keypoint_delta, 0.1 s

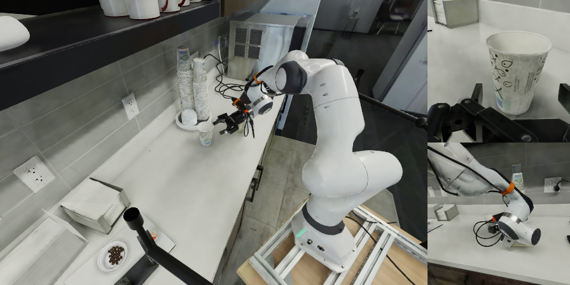R 12 679 859, -88 25 -41, -42 0 91, 83. Camera 758, 0 67 74, 100 0 0

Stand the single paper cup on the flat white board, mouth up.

R485513495499501499499501499
